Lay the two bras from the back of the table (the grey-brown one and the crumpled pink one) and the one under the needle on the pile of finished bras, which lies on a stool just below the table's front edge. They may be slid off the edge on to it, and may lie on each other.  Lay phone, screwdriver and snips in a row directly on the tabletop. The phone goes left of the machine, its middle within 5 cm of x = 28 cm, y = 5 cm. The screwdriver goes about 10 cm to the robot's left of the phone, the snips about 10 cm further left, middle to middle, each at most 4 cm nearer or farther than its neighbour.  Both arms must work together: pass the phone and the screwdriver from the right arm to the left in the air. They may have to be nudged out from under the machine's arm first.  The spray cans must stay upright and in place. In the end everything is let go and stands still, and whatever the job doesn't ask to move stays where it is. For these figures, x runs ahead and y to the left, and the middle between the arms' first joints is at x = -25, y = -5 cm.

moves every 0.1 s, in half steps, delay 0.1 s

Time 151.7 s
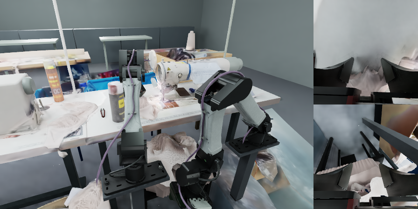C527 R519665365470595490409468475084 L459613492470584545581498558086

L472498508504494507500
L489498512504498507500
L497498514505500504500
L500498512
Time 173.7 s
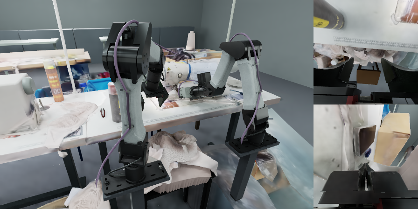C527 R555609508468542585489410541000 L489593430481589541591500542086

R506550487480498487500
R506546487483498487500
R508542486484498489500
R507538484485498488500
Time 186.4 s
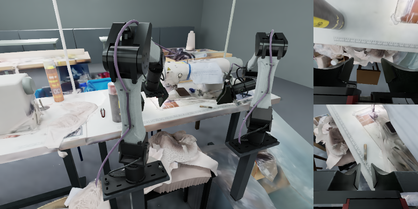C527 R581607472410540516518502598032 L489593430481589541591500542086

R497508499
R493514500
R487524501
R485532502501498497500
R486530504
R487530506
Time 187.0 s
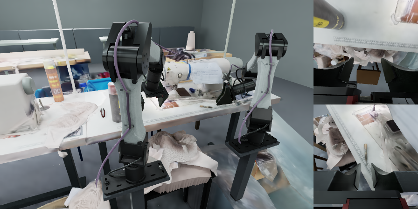C527 R580608472410540516518503598032 L489593430481589541591500542086

R489530505
R490530504
R490532504
R492532505
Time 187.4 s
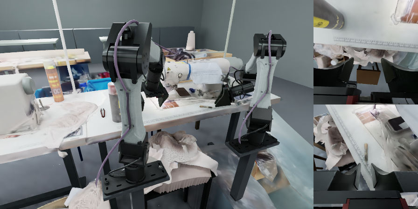C527 R579611472410540515518504598032 L489593430481589541591500542086

R492526505
R492524505
R493522504
R493520504
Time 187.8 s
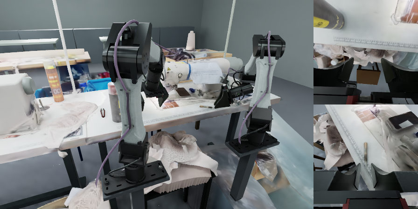C527 R578613472410541515518503598032 L489593430481589541591500542086

R494518501
R494514501
R494514501
R494514501
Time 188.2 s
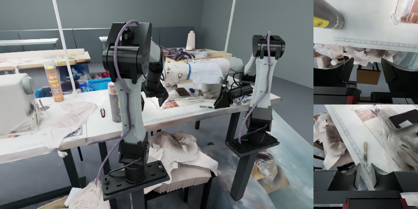C527 R578614472410541515518503598032 L489593430481589541591500542086

R494514501
R496510500
R498508501
R500508500
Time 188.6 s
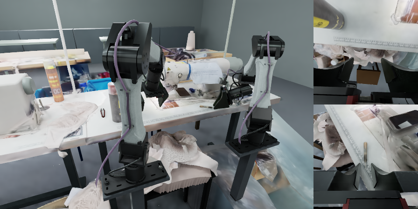C527 R578614473410540515518502598032 L489593430481589541591500542086

R500508500
R502506499
R502506496
R502506496
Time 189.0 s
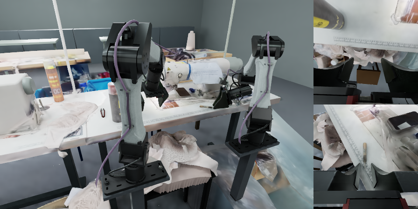C527 R577614473409539516518501598032 L489593430481589541591500542086

R502506496
R502506496
R502506496
R502506496
R501504494499498498468
R502504492499498498468
R501504490496498498485
R501504490
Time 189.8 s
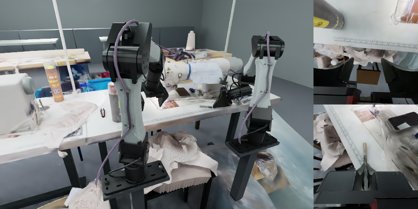C527 R577614473409539516518500598005 L489593430481589541591500542086

R501504490
R503504489
R503504489
R501504490
R501504490
R501502490
R501502490
R501502490
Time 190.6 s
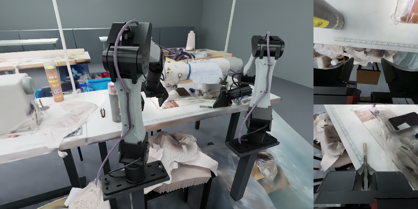C527 R577614473409539516517500598005 L489593430481589541591500542086

R500502493
R501502494
hold
hold
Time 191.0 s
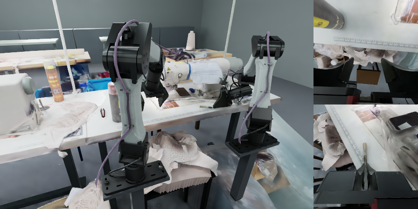C527 R577614473409539515517501599005 L489593430481589541591500542086

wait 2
R500490500
R498480501
R492462503500506500496
R486446504503510501496
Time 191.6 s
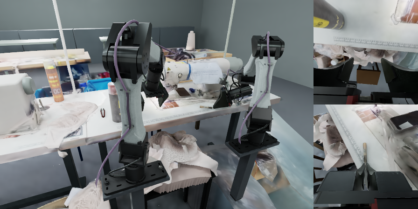C527 R577614471409540514517503598005 L489593430481589541591500542086

R472444508507526500496
R462446522517540504496
R454446540523552507496
R458442564530556510496
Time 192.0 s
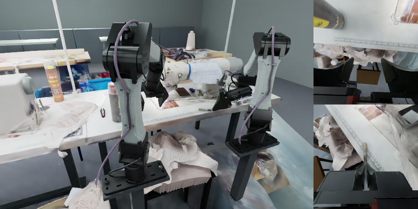C527 R572614462413546520527511595005 L489593430481589541591500542086

R461438577532560510496
R460434575534562509496
R456430570534566509496
R456426565532568510496
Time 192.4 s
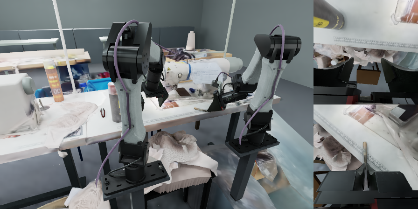C527 R565615462422547541550508586005 L489593430481589541591500542086

R461424562530568514496
R463422558529568517496
R463422554529566517496
R465420550531560519496
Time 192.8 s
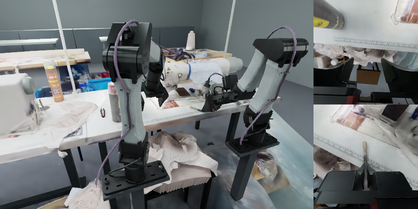C527 R558615462438549562572502570005 L489593430481589541591500542086

R473420548530552521496
R478418547531546523496
R477418545531538523496
R472418541529532524496
